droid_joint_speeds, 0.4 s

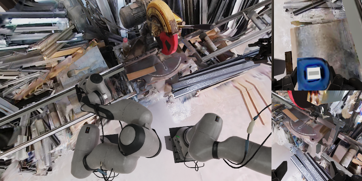R joints 53 -51 -84 -104 -6 98 -88, 429 -630 386, 36 61 -71, 86 -50 0, 89. L joints 76 -55 -98 -159 -56 137 -71, 338 370 70, -7 40 -91, 98 21 1, 64. Camera 25 39 1195, 29 -2 -96, -11 -99 -1

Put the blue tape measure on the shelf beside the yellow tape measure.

[0.00, 0.00, 0.00, 0.00, 0.00, 0.00, 0.00, 0.00, 0.18, 0.01, -0.23, 0.03, -0.17, 0.13, 0.09, 0.73]
